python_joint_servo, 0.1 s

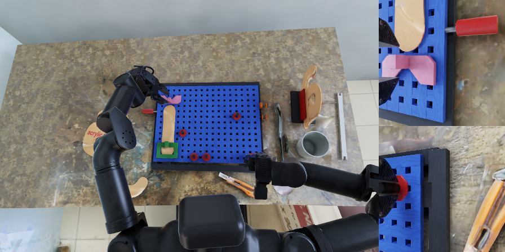R joints 94 -105 -74 -145 45 -11 73, 305 -202 69, 34 0 -94, 3 100 0, 15. L joints 74 163 26 -44 -104 5 63, 609 208 80, -1 -35 -94, 100 -2 0, 42. Camera 145 -14 1127, 28 9 -95, 1 -100 -9
right.servo_j([1.646, -1.834, -1.285, -2.529, 0.790, -0.187, 1.276])
right.gripper.move(0.015)
left.servo_j([1.287, 2.837, 0.451, -0.764, -1.823, 0.094, 1.094])
left.gripper.move(0.042)

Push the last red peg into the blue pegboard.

right.servo_j([1.653, -1.838, -1.280, -2.524, 0.797, -0.186, 1.271])
right.gripper.move(0.000)
left.gripper.move(0.043)
